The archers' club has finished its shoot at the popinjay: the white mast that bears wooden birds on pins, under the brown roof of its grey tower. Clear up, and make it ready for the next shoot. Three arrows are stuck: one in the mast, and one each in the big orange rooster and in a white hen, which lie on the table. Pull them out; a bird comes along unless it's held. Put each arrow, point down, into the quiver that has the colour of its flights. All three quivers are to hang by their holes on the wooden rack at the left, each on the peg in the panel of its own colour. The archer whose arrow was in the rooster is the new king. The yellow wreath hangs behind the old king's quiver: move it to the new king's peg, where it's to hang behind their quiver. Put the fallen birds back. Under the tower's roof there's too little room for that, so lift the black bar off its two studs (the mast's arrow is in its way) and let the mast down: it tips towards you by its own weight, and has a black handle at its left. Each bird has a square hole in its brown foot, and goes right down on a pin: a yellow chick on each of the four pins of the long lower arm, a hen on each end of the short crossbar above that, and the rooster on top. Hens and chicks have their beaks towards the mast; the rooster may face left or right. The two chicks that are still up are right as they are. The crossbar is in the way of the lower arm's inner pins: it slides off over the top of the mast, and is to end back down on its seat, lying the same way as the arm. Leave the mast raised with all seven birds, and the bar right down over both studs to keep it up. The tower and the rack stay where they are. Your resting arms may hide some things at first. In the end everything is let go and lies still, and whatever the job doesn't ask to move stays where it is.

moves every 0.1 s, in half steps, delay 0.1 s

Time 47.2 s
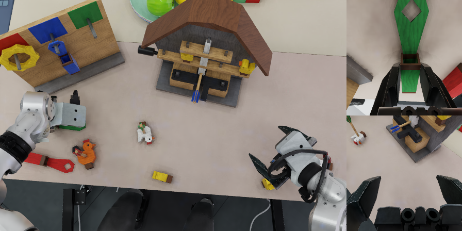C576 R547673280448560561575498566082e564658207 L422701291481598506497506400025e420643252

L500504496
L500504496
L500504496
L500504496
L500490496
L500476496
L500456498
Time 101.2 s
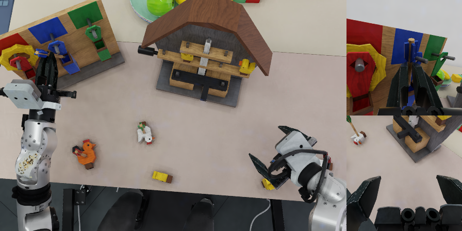C576 R547673280448560561575498566082e564658207 L443657320503489599598483495006e430679235

L517536507487500515494
L514530505489502515494
L510522503493502511494
L510520501493500511494
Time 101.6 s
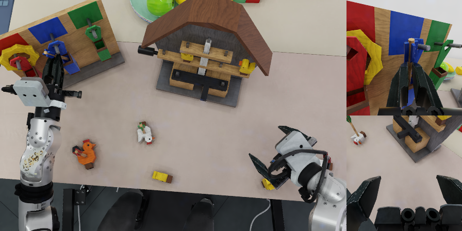C576 R547673280448560561575498566082e564658207 L444662321503495600599488496006e430679236

L510518501493500511494
L510520501493500511494
L510522501493502511494
L510518501495502508494
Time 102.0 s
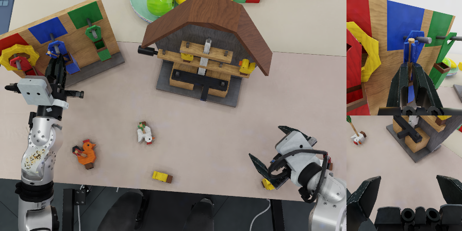C576 R547673280448560561575498566082e564658207 L444664322503499600600491497006e429679236

L510512499497502508494
L508506497
L508506497
L508504497
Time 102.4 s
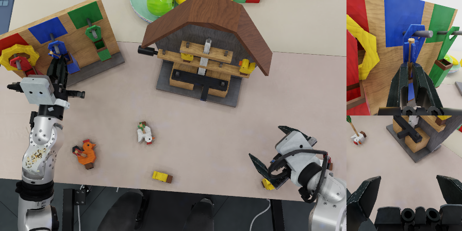C576 R547673280448560561575498566082e564658207 L444665322503500600600493497006e429679236

L508504497
L506502498
L504502498
hold
